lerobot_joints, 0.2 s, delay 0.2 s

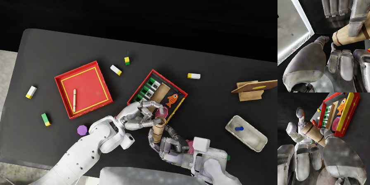R joints 5 -37 56 108 98 -48 -13, 309 -19 151, 81 55 -20, 49 -82 -29, 37, tips -51 -72 197, -49 -119 198, -26 -77 96, -8 -80 90, 10 -87 79. L joints 10 -28 55 94 -60 11 18, 346 -12 211, -5 -94 35, 87 -21 -44, 19, tips -45 81 192, -44 108 192, -25 79 99, -6 81 93, 14 87 84. Camera 257 46 1030, 19 3 -98, 18 -98 0
{"right_j1.pos": 5.0, "right_j2.pos": -37.3, "right_j3.pos": 55.8, "right_j4.pos": 108.1, "right_j5.pos": 97.6, "right_j6.pos": -47.7, "right_j7.pos": -13.0, "right_grip.pos": 38, "right_thumb_x.pos": -50.9, "right_thumb_y.pos": -72.2, "right_thumb_z.pos": 196.9, "right_index_x.pos": -48.8, "right_index_y.pos": -119.5, "right_index_z.pos": 197.7, "right_middle_x.pos": -26.5, "right_middle_y.pos": -77.1, "right_middle_z.pos": 95.6, "right_ring_x.pos": -8.4, "right_ring_y.pos": -80.2, "right_ring_z.pos": 90.2, "right_little_x.pos": 9.8, "right_little_y.pos": -86.6, "right_little_z.pos": 79.1, "left_j1.pos": 9.5, "left_j2.pos": -28.4, "left_j3.pos": 55.2, "left_j4.pos": 94.2, "left_j5.pos": -60.4, "left_j6.pos": 10.6, "left_j7.pos": 17.7, "left_grip.pos": 20, "left_thumb_x.pos": -44.8, "left_thumb_y.pos": 81.2, "left_thumb_z.pos": 191.6, "left_index_x.pos": -43.6, "left_index_y.pos": 107.7, "left_index_z.pos": 191.9, "left_middle_x.pos": -24.7, "left_middle_y.pos": 79.2, "left_middle_z.pos": 98.6, "left_ring_x.pos": -5.5, "left_ring_y.pos": 81.1, "left_ring_z.pos": 93.2, "left_little_x.pos": 13.8, "left_little_y.pos": 86.8, "left_little_z.pos": 83.6}

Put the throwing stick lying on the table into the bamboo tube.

{"right_j1.pos": 5.0, "right_j2.pos": -37.3, "right_j3.pos": 55.8, "right_j4.pos": 108.1, "right_j5.pos": 97.6, "right_j6.pos": -47.7, "right_j7.pos": -13.0, "right_grip.pos": 0, "right_thumb_x.pos": -50.9, "right_thumb_y.pos": -72.0, "right_thumb_z.pos": 197.0, "right_index_x.pos": -48.7, "right_index_y.pos": -119.4, "right_index_z.pos": 197.7, "right_middle_x.pos": -26.5, "right_middle_y.pos": -77.1, "right_middle_z.pos": 95.6, "right_ring_x.pos": -8.3, "right_ring_y.pos": -80.2, "right_ring_z.pos": 90.3, "right_little_x.pos": 9.8, "right_little_y.pos": -86.6, "right_little_z.pos": 79.1, "left_j1.pos": 10.9, "left_j2.pos": -28.2, "left_j3.pos": 55.7, "left_j4.pos": 95.0, "left_j5.pos": -59.4, "left_j6.pos": 10.7, "left_j7.pos": 15.5, "left_grip.pos": 22, "left_thumb_x.pos": -44.3, "left_thumb_y.pos": 82.1, "left_thumb_z.pos": 191.2, "left_index_x.pos": -43.3, "left_index_y.pos": 106.8, "left_index_z.pos": 191.5, "left_middle_x.pos": -24.7, "left_middle_y.pos": 79.2, "left_middle_z.pos": 98.6, "left_ring_x.pos": -5.5, "left_ring_y.pos": 81.1, "left_ring_z.pos": 93.1, "left_little_x.pos": 13.8, "left_little_y.pos": 86.8, "left_little_z.pos": 83.6}
